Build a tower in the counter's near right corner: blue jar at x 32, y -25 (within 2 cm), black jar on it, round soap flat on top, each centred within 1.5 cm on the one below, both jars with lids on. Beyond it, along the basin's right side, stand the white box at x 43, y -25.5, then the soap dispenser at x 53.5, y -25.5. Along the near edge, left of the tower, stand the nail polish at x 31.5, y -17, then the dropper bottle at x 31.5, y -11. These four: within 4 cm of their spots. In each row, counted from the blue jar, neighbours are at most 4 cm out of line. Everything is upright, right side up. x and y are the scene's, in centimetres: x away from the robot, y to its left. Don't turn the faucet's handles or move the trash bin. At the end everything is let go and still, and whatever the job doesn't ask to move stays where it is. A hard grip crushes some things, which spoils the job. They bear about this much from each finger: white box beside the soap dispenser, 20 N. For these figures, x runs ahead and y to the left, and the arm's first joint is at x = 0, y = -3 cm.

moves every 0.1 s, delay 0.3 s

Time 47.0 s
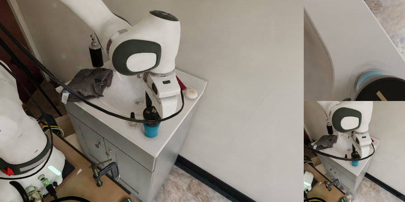C543 R508614347499600500537500407072e421481307

hold
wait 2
R499488500
R499477500
R502468502
R504462504
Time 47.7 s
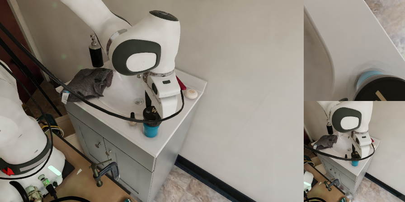C543 R508613347500600500537500407079e420481306

R514470515500499501500
R522481524500497501500
R528495533499493501500
R531506539499490502500
R534515543499488503500
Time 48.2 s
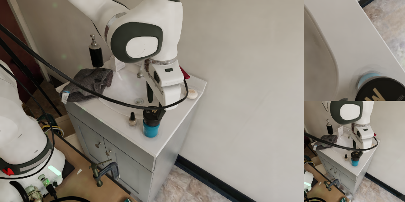C543 R511603350503600502539501408079e417481305

R537520545500488503500
R540523547501488503500
R541524547501488502500
R541525547501487502500
R541525547501487502500
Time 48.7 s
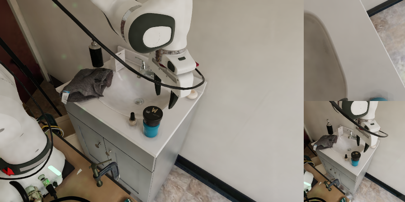C543 R521604361504600501552499415079e426481312

R541525548501487501500
R541525548502488501500
R540525548502488501500
R540526548502487501500
R540526548502487501500
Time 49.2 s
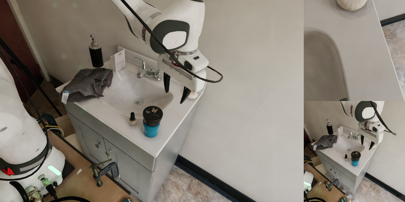C543 R533610374504600502566499425079e440485324

R539525547502488501500
R531521538502491501500
R529519534502493501500
R526517531502493501500
R524515530502494501500
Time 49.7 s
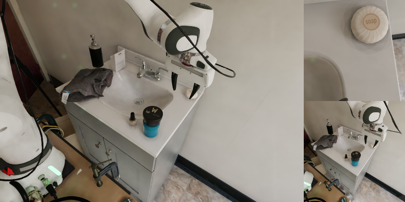C543 R543615386504600504576499435079e450491333

R520514527502495501500
R517514525502497502500
R515513522502498502500
R513511520501499503500
R511510519501499503500
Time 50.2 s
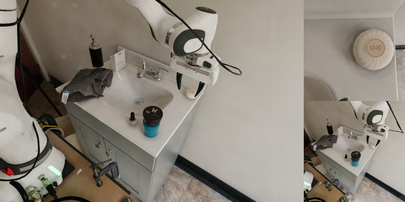C543 R550619394506600504582498443079e457497339

R510510519501499503500
R508510518501499503500
R508510517501500503500
R505509515501500503500
R504507513501500504500
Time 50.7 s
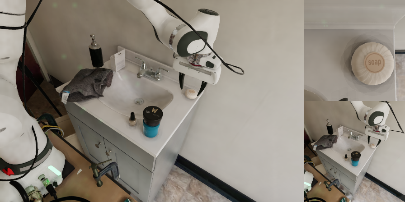C543 R554621397506600505583497444079e460500341

R502506511501500504500
R501506511501500504500
R500506510501501503500
R500506510501501503500
R500505509
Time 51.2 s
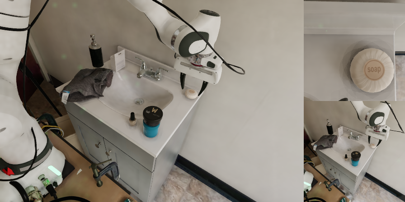C543 R555622398506600505583497444079e461502342

R501504507
R501502504
R500500502
hold
R499498499
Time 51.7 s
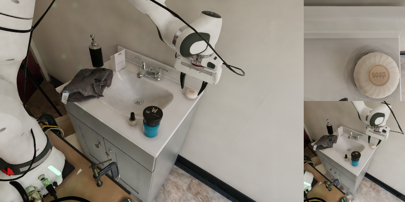C543 R555623401503600506583500444079e462503343

R499499498
R499499498
R499499498
R499499498
R499499498
R499499498
R499499499
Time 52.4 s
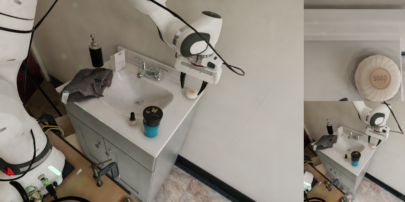C543 R556623401504600506583500444079e463504344

R498499499
R498499499
R498499499
R498499499
R498499499
R498499499
R499500499
R499502500
R501515502
R502529505
R507532510
R513533517
